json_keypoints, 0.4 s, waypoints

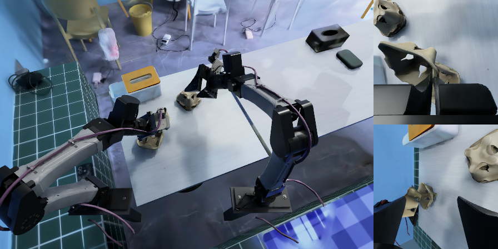R 392 -49 181, 36 80 -49, 26 -59 -77, 86. L 233 96 148, 34 -69 -64, -94 -19 -29, 2. Camera -142 -7 858, 49 -2 -87, -1 -100 1
{"right": {"points": [348.5, -144.4, 239.3, 377.7, -17.6, 221.6, 405.8, -80.1, 140.1]}, "left": {"points": [192.5, 178.8, 224.7, 222.9, 94.1, 144.6, 243.6, 98.3, 151.0]}}

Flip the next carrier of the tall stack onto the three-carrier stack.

{"right": {"points": [389.1, -120.5, 243.4, 404.5, -0.9, 191.4, 456.4, -78.1, 138.8]}, "left": {"points": [178.9, 175.4, 237.4, 217.2, 121.5, 136.8, 235.2, 121.6, 145.5]}}
